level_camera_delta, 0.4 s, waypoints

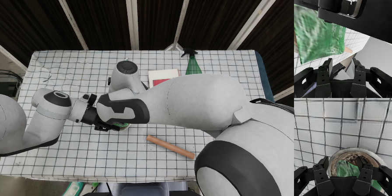R -152 773 253, -28 95 -14, 96 29 4, 58. L -119 723 165, 85 49 -21, 53 -75 39, 40. Camera 838, 1 93 38, 100 -1 0

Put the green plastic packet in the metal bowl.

R498468509495513498500 L483473494505505507500
